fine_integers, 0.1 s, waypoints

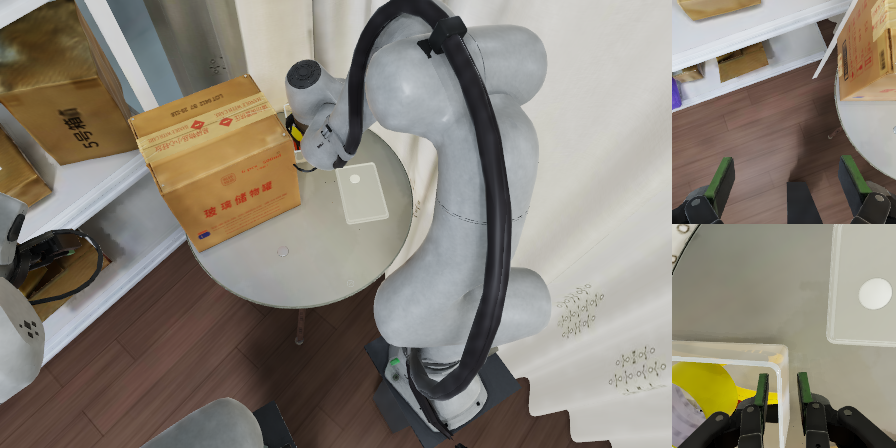R 568 -295 48, 16 -17 -97, -93 30 -21, 30. L 346 280 407, 49 0 -87, 1 -100 1, 90. Camera -84 33 988, 41 -24 -88, -50 -87 0
56845,-29511,4828,-18055,25007,-3598,3014,34648,28045,40726,30365,121,7897,9047

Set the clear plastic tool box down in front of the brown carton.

57104,-29395,4450,-18141,24952,-3544,3029,34648,28045,40727,30364,121,7898,9047
